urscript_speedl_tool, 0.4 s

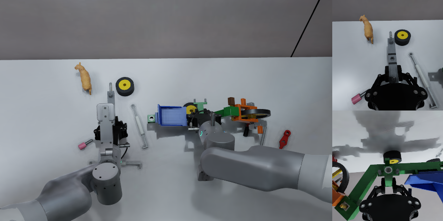R 96 960 462, -7 71 71, -100 -4 -6, 16. L -154 1003 455, -9 51 86, 100 0 10, 20. Camera 1052, 0 90 44, 100 0 0

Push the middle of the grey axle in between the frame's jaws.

speedl(in_tool([0.000, 0.000, 0.000, 0.00, 0.00, 0.00]), a=5) # right
rq_move(255) # right
speedl(in_tool([-0.004, 0.001, 0.000, 0.00, 0.00, 0.00]), a=5) # left
rq_move(255) # left
